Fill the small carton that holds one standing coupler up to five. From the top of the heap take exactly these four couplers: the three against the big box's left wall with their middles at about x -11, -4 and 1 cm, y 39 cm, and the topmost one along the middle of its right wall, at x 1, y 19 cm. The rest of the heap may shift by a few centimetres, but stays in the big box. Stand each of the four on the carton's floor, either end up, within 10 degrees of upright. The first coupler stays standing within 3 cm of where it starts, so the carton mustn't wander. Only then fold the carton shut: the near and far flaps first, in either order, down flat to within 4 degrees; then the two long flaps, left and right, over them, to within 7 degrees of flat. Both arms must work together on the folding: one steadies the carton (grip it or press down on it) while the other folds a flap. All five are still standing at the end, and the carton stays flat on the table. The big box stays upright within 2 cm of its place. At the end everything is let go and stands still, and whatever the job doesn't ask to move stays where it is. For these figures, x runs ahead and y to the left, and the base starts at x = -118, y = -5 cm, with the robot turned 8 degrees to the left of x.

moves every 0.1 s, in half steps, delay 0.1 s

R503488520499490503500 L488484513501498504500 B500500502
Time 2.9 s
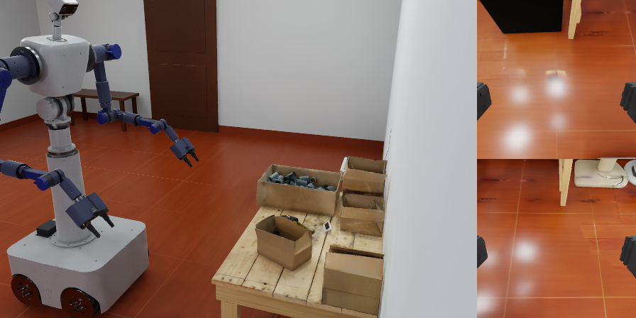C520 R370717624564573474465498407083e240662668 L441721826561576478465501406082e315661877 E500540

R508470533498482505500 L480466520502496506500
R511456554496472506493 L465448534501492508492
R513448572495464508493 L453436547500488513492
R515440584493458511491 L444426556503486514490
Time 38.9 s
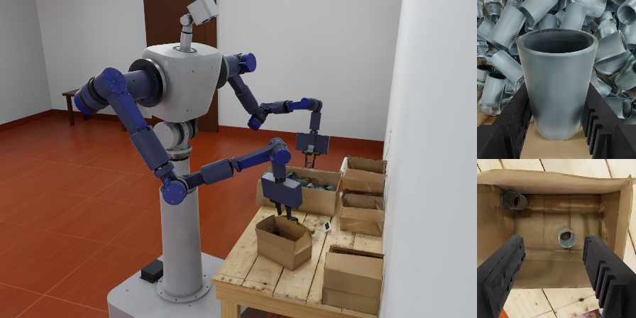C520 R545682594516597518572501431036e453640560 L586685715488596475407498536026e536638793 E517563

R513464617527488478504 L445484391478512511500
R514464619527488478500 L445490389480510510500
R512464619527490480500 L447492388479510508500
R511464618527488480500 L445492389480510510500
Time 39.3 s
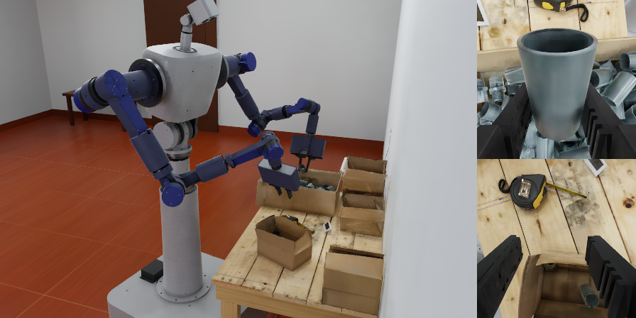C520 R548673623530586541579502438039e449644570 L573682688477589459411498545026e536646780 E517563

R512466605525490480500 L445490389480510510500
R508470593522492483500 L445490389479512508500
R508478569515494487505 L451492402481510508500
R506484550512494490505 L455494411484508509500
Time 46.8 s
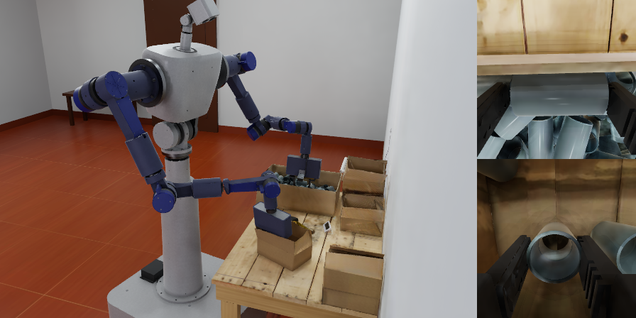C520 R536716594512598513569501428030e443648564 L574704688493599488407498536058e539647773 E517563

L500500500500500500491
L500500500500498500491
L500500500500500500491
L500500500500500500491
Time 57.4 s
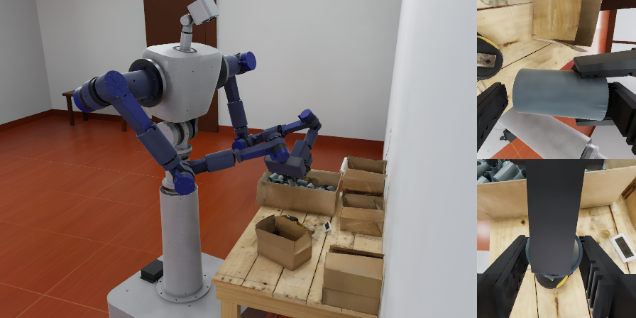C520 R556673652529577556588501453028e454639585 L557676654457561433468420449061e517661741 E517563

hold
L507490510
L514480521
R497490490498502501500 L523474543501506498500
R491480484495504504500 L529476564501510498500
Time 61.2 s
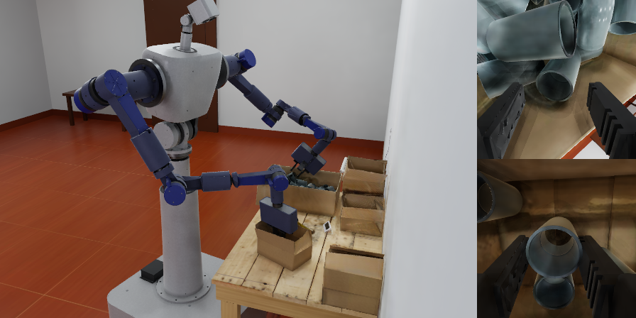C520 R541715599510599510569501427028e450643567 L574703743451579537425440529039e557630783 E517563

Le508492500
hold
hold
hold
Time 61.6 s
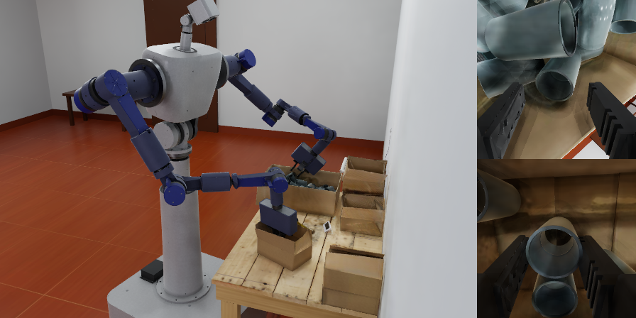C520 R541716599510599510569501427028e450643568 L574703744451579537425440529039e558629784 E517563

hold
R500500500498500501514
R500500500498500501507
hold
hold
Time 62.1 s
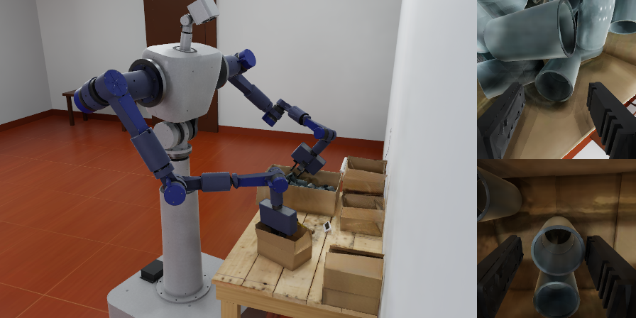C520 R541716599510599510569501427036e450643568 L574703744451579537425440529039e558629784 E517563

hold
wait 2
R500488500 L494506502502500501500
R500476500 L491514505
R502460499 L489516505
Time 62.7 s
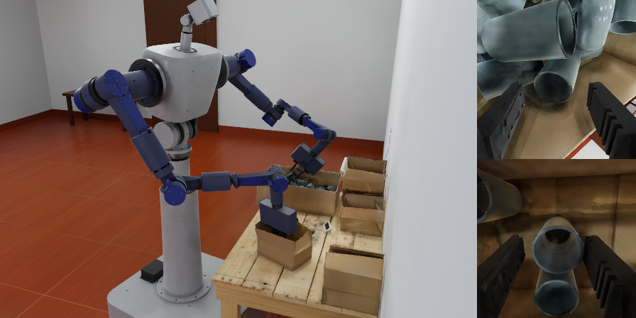C520 R541714599510599510568500427036e450643568 L574704744451579538425440528039e558629784 E517563

R503450497 L489514505
R505436496 L492512507
R505424496 L493512506
R505426496 L497506503
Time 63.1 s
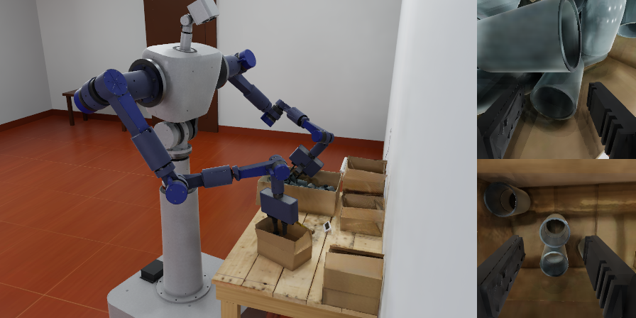C520 R542703599510599509569500427036e452642566 L572707745451579538425440528039e556630784 E517563

R502434499
R502450499
R502464499
R500482500
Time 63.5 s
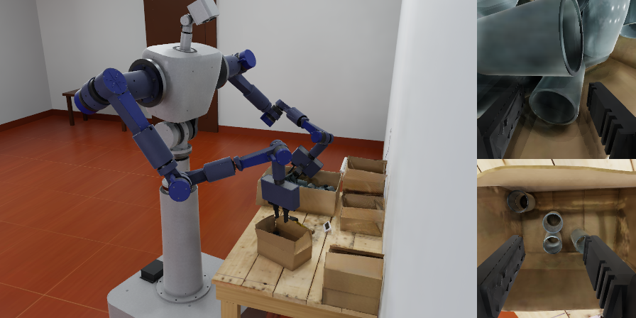C520 R542690598510599509569500427036e455640565 L571707745451579538425440528039e556630784 E517563

R501496502
hold
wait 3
L500500500500500500495
L500500500500500500495
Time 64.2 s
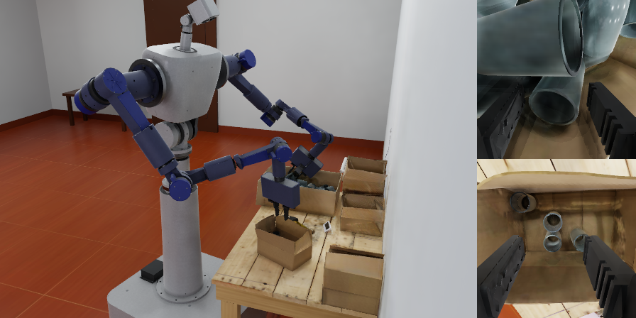C520 R542689598510599509569500427036e455639565 L571707745451578538425440528038e556630784 E517563

L500500500500500500491
L500500500500500500491
L500500500500500500491
L500500500500500500491
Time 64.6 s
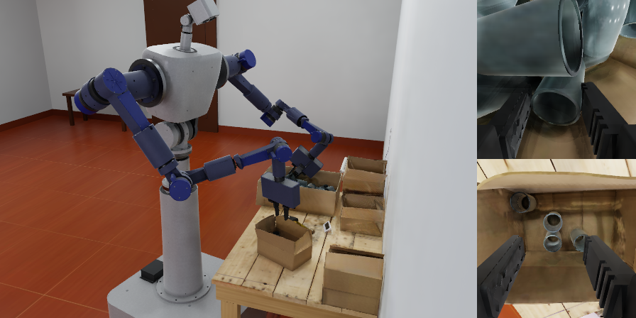C520 R542689598510599509569500427036e455639565 L571707745451578538425440528029e556630784 E517563

L500500500500500500495
L500500500500500500495
R496492495 L505484496500500500495
R490482488 L510468491500500500506
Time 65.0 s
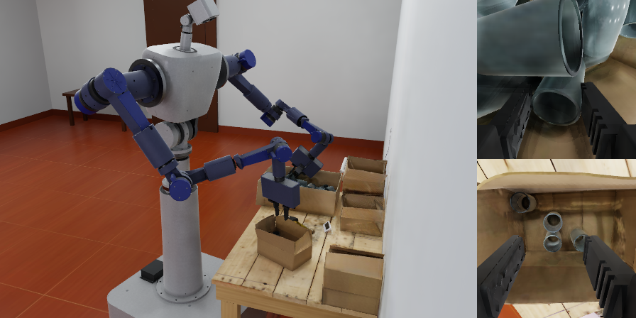C520 R542688598510599509569500427036e455639565 L571707745451578538425440528029e556630784 E517563

R477480469503500497500 L511452474494502495500
R463484450 L508440462491504492500
R447484432503502497500 L500428442485510485500
R439482420505502494500 L492418423477516479500
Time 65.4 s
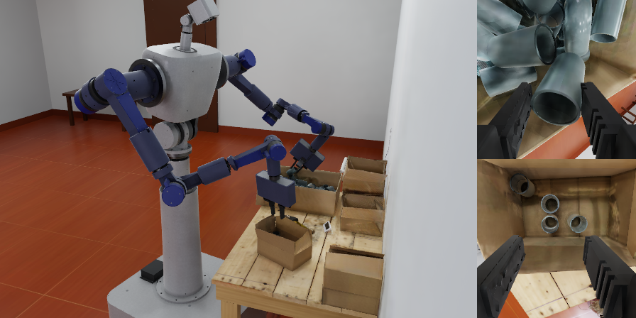C520 R535683589512599512568500427036e448643557 L572694737457584534423447535029e558628784 E517563

R436482414505500494500 L488420408474518476500
R434480415503500497500 L487426398472518475500e522494481
R442484421503502497500 L484450386480512481500e531504449
R452486435503500495500 L482468378486508487500
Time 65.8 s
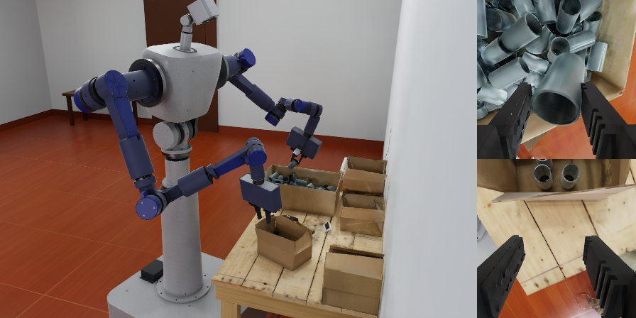C520 R523679573515598515568500427036e437648546 L570680718474594524421465550029e561628781 E517563

R463490452501500498504 L480486373489508491500
R473492464 L479498371489508491500
R486496481 L476502367489508491500
R496500495 L477502371489506491500e522506396
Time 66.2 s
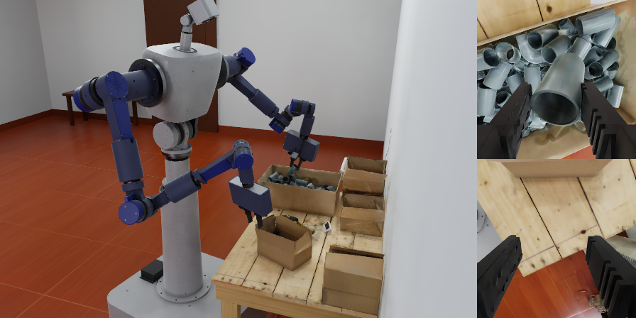C520 R516677563517597516568500427039e429649539 L565678688484597516422477558029e566633758 E517563

L479500371489508491500e518500397
L479500371491508490500
L474502368489508491500
L477502369489508491500
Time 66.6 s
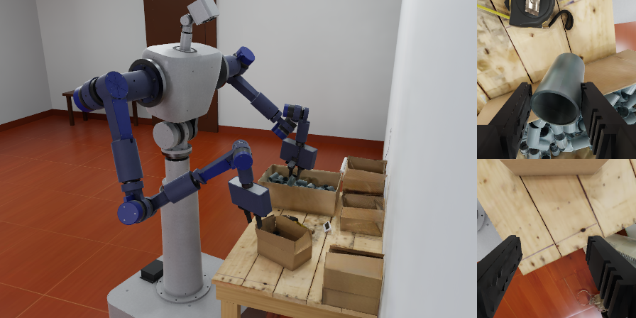C520 R516677563517597516568500427039e429649539 L561679663491599510423486563029e568634738 E517563

L477500371489506491500
L477500371489506491500
L477500371491506490500
L477500371491506490500
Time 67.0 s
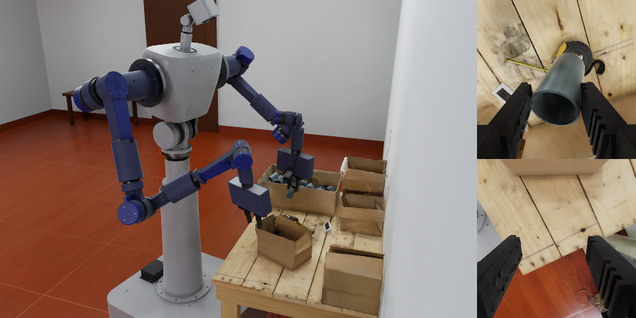C520 R516677563517597516568500427039e429649539 L557680636498600503426497567029e566632716 E517563

L475500370489508491500
L476500372489508491500
L477500378491506492500
L479500385491506492500e455476415
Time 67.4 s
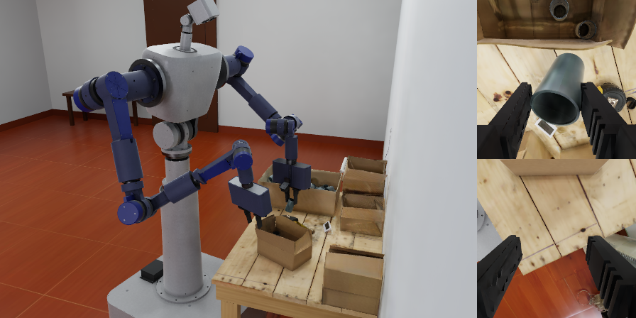C520 R516677564517597516568500427039e429649539 L552680608505600495429507570029e561627696 E517563

L483498411492504494500e459482437
L484498432494504495500
L492498465
L495498491
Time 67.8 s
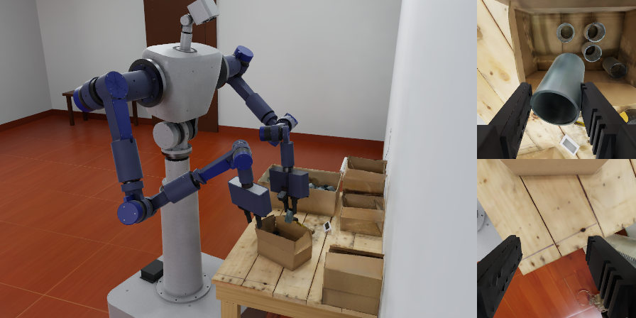C520 R516677563517597516568500427039e429649539 L549680591509599490432513572029e554623683 E517563

hold
hold
L507508504502498491500
L513518509505496482500
L516538512507494473500
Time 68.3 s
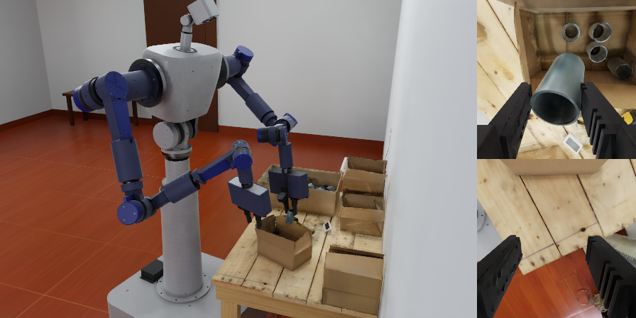C520 R515677563517597516568500427039e429649539 L550681591514599491432516572029e553623682 E517563

L516554512508494469500
L509576508505498482500
L501592502
L498590501
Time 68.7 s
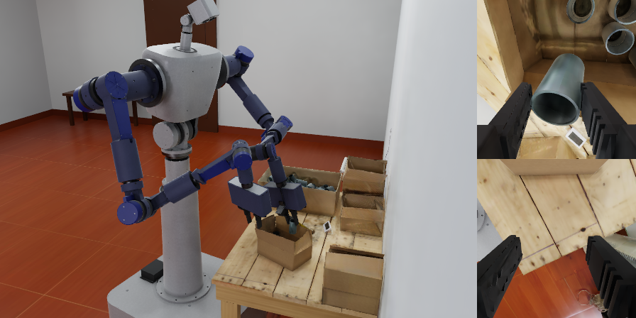C520 R515677563517597516568500427039e429649539 L552695592530595496433524570029e548626681 E517563

L498584501
L498564501
L498544501
L498534501
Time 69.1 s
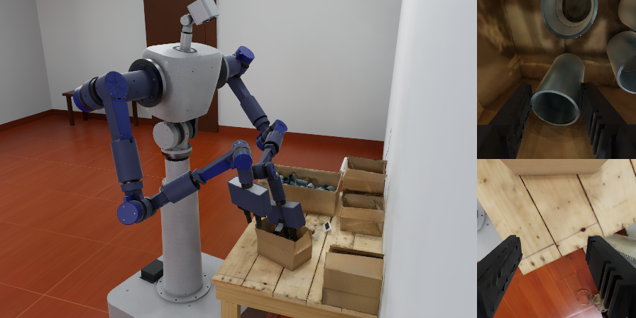C520 R515677563517597516568500427039e429649539 L552711593529595496433524570029e543630681 E517563

L498530501
L500516500
L500502500
hold
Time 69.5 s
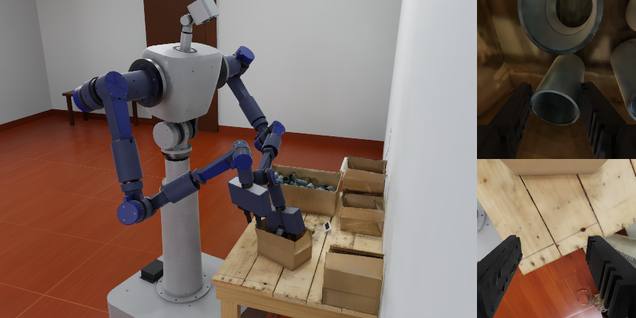C520 R515677563517597516568500427039e429649539 L552716593529595496433523570029e541631681 E517563

hold
L500500500500500500514
L500500500500500500506
hold
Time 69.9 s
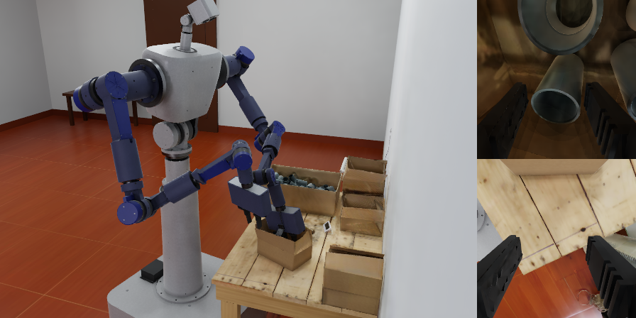C520 R515677563517597516568500427039e429649539 L552716593529595496433523570037e541631681 E517563

hold
hold
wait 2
L500484500
L500468500
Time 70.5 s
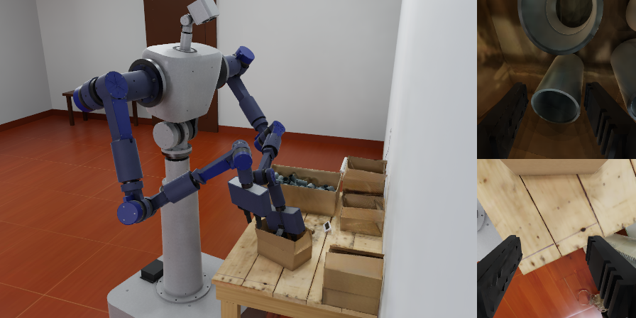C520 R515677563517597516568500427039e429649539 L552715593529596496433523570035e541631681 E517563

L497448503
L494432508
R520504505 L493410506496502516500
R538510508 L492394507492504529500
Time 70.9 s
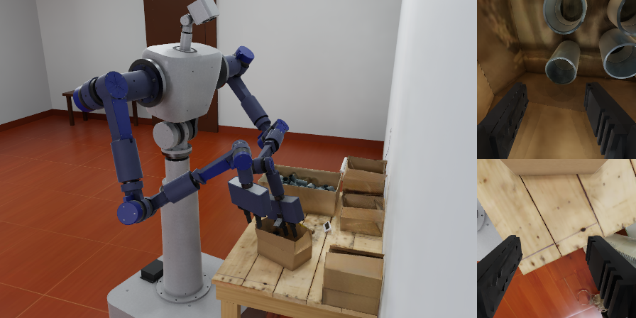C520 R516677564517597516568501427039e430649540 L550703594527596496433522571035e546630683 E517563

R563516515501500498500 L453430532488504539500
R585520519 L415470558488504545500
R603524524 L412494561491504540500e491560576
R616530526 L423504556493502531500e479556569
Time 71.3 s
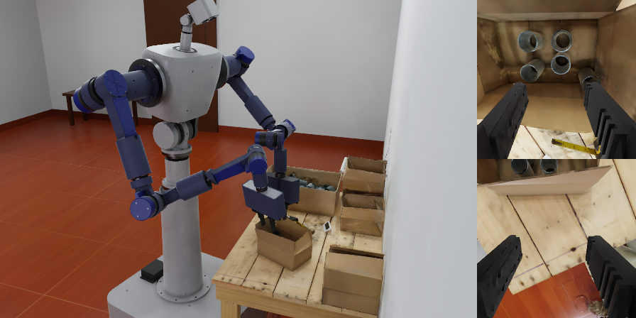C520 R530682567517597517568501426039e439646544 L539690601498599487431508572035e553633694 E517563

R607526525 L440508543495502524504
R596520522 L459506531497502518500
R570516517 L482502516498500509500
R550510515 L495502506
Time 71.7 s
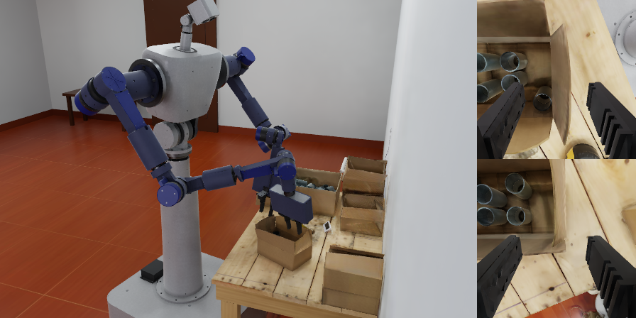C520 R552688572517597517568500427039e454637551 L527691609482597484431499573039e550641705 E517563

R527502507
R507498502
hold
hold
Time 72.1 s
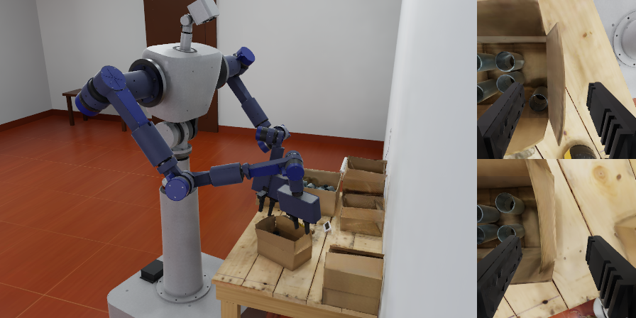C520 R557688573518597517568500427039e459634553 L527691610481597484431499573039e550642706 E517563

R507510490 L499514498
R515520479 L499530498
R518524476 L499548498
R519524478 L501564496501500498500
R509512489 L505564494501500498495
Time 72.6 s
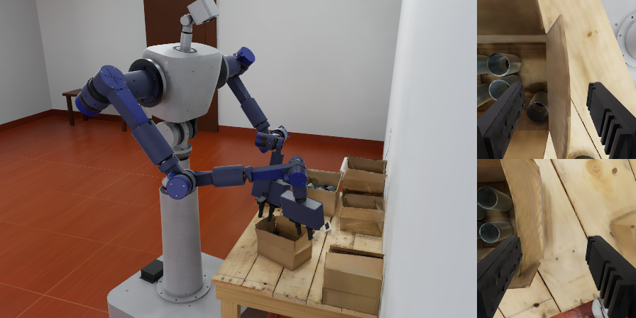C520 R560693569517597517568501427039e461632552 L527698609482597483431500573039e548643707 E517563

L507558494500500500495
L505546494500500500491
L505536494500500500491
L503518495500500500491
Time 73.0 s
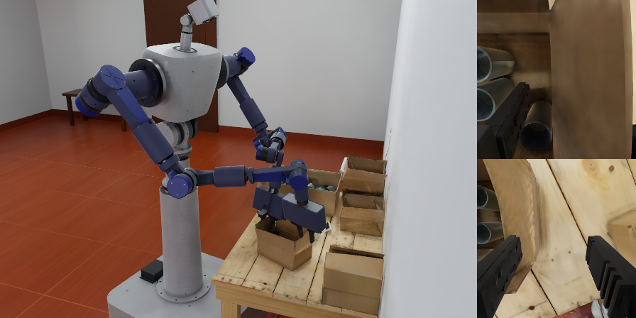C520 R561694568517597517568500427039e461631552 L529711608482597484431500573028e546644707 E517563

L500504500500500500491
L500500500500500500491
L500500500500500500491
L500500500500500500491
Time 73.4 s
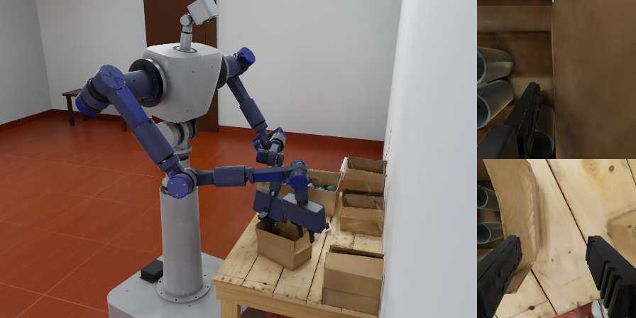C520 R561694568517597517568500427039e461631552 L529712608482597484431500573017e546644707 E517563

L500498500500500500493
L499498498500500500494
L502500499500500500495
L500500500500500500495
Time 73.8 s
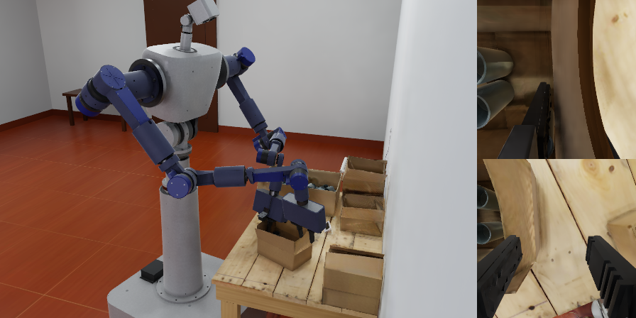C520 R561694568517597517568500427039e461631552 L529712608482597484431500573005e546644707 E517563

hold
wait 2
L502500499500500500506
R500512500
R499524502
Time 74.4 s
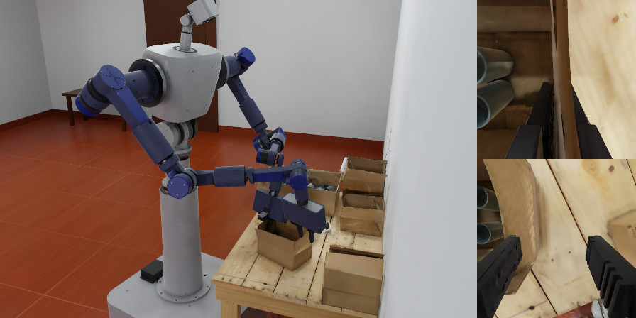C520 R561694568518597517568500427039e461632553 L529712608482597484431500573003e546644707 E517563

R489532512
R479536521
R479538523
R480538518
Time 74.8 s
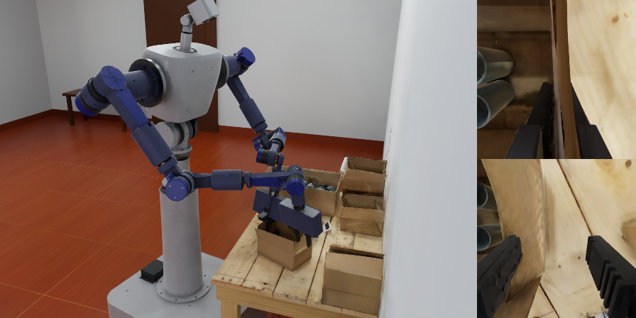C520 R559701571518597517568500427039e459634554 L529712608482597484431500573003e546644707 E517563

R487536512
R493536506
R496528501
R498522501
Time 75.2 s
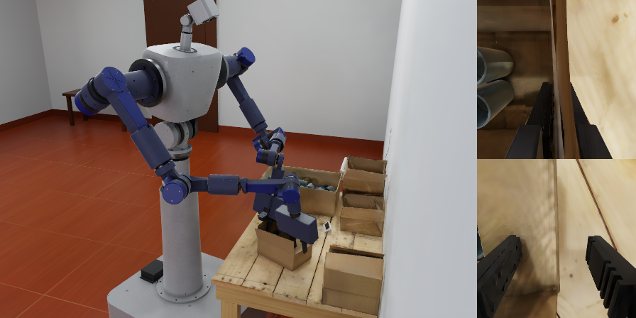C520 R556708573518597517568500427039e456637556 L529712608482597484431500573003e546644707 E517563

R502516499
R500512500
R500508500
R499504498
